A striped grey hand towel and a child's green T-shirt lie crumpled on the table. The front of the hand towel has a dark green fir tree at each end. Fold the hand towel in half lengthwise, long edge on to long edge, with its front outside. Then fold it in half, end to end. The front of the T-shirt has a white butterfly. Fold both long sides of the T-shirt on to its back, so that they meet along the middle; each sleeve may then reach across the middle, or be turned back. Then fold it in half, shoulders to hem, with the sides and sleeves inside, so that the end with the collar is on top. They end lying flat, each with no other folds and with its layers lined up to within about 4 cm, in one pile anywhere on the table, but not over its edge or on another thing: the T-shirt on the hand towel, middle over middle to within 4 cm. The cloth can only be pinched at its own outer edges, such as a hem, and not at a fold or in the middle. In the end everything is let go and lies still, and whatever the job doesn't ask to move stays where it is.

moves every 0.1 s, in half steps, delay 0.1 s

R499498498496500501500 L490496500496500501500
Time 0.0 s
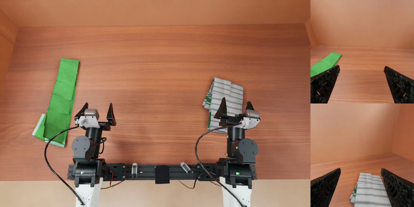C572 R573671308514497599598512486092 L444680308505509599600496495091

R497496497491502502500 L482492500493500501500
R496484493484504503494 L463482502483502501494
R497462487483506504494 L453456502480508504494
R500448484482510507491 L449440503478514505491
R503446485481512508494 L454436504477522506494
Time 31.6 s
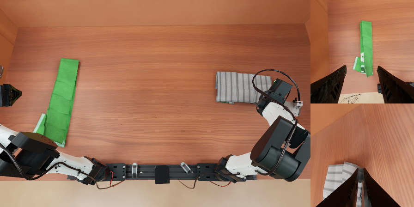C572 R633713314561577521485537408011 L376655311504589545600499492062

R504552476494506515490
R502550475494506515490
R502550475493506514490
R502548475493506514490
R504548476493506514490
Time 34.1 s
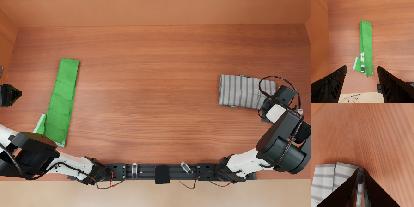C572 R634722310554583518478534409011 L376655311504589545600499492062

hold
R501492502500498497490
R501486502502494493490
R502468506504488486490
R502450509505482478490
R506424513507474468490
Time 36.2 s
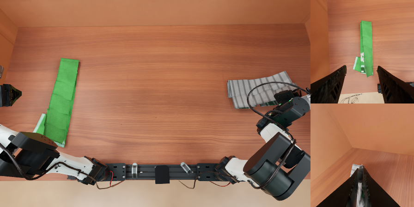C572 R641681323568522570563533429010 L376655311504589545600499492062

R501398558499452452490
R497400559499452452490
R494404559499450454490
R489404559497448456490
R483406558496446457490
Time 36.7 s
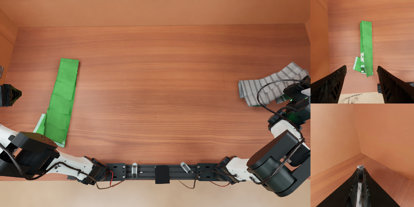C572 R644668331552509585584515447010 L376655311504589545600499492062

R473412556497446458490
R453426549497444458490
R435438541498444460490
R415456529499446464490
R401468522502448467490
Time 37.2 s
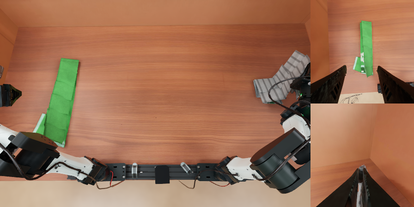C572 R638660338527505596596497473010 L376655311504589545600499492062

R411472514503456472490
R404486509505460475490
R393492508507460476490
R393496505506462479490
R397502504506464479490
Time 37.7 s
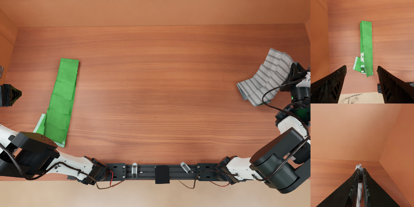C572 R624664340507504600599488494010 L376655311504589545600499492062

R399510503509464480490
R402514503508466481490
R404528503506466485490
R409542505504466486490
R414550506501466489490
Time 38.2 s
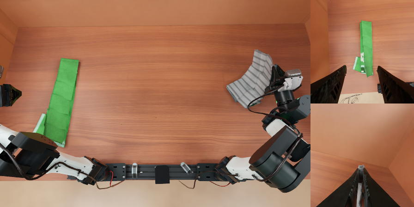C572 R609669340490498599597478509010 L376655311504589545600499492062

R416556505500466490490
R414554503503466487490
R419554502503466487490
R420560501500466484490
R419562499500466482490
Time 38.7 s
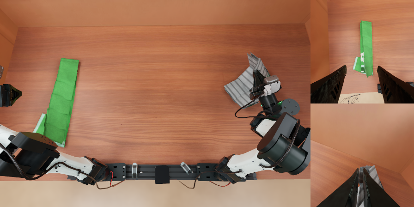C572 R597681340474499597593472525010 L376655311504589545600499492062

R426552498502470480490
R426556498501468473490
R426564498502468467490
R436554498501472473490
R439558495498472473490
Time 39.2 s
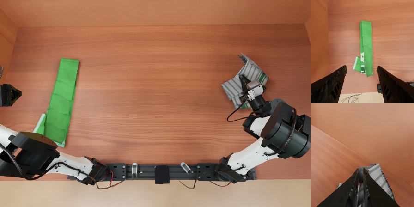C572 R587691341461502592582455536010 L376655311504589545600499492062

R442560496495474475491
R442562496495474475491
R455552496494480484491
R462544495495482488491
R466534497500484487491
